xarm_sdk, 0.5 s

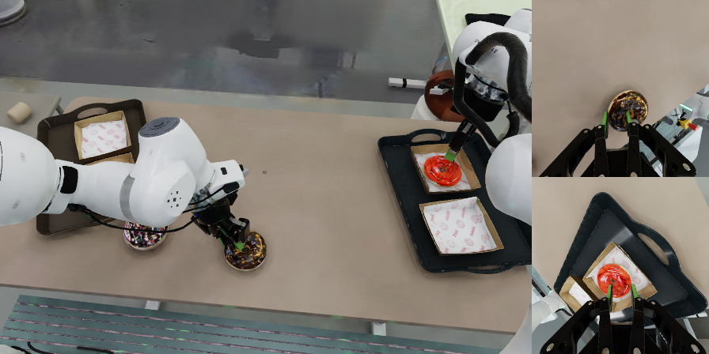R 603 -464 57, -27 19 -94, 78 -53 -33, 40. L 318 51 27, -10 -30 -95, -31 -90 32, 34. Camera -72 -61 804, 60 6 -80, 10 -100 0
right.set_servo_cartesian([603.5, -463.9, 57.0, -160.5, -0.3, 55.5])
right.set_gripper_position(415)
left.set_servo_cartesian([317.6, 51.3, 26.7, 161.3, 0.0, -19.0])
left.set_gripper_position(349)

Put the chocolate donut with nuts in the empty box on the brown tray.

right.set_servo_cartesian([563.9, -360.3, 83.1, -160.8, 0.0, 49.6])
right.set_gripper_position(571)
left.set_servo_cartesian([332.7, 73.9, 82.4, 161.1, 0.5, -19.0])
left.set_gripper_position(0)
